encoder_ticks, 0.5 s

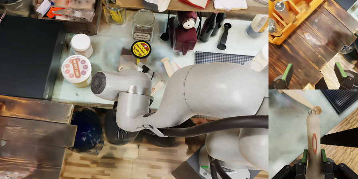R joints -51 -3 74 -142 -22 118 119, 373 -237 144, -16 -48 -86, -96 -11 25, 33. L joints 5 -62 5 -159 0 127 11, 354 354 406, 50 0 -87, -1 -100 0, 91. Camera 145 32 1100, 28 -24 -93, -65 -76 0
1466,2009,2895,433,1796,3392,3400,33,2104,1338,2108,234,2052,3491,2171,91

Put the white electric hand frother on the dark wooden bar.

1635,2083,2855,514,1693,3433,3216,0,2104,1338,2108,234,2052,3491,2171,91
